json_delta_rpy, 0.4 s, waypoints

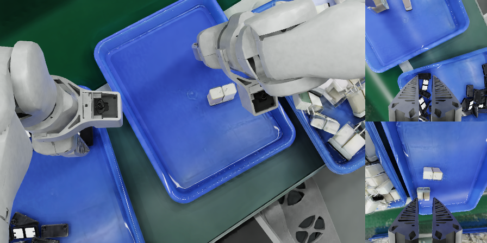R 627 -138 54, 42 -8 -91, 20 98 1, 48. L 617 140 34, 1 -1 -100, -87 50 -1, 44. Camera 416 63 767, 17 -11 -98, -54 -84 0

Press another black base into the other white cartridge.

{"right": {"position": {"x": 0.6, "y": -2.8, "z": -10.0}, "rotation": {"roll": -0.5, "pitch": -0.1, "yaw": 0.2}, "grip": 0.41}, "left": {"position": {"x": 3.4, "y": -2.2, "z": -2.0}, "rotation": {"roll": 0.0, "pitch": -0.3, "yaw": 0.0}}}
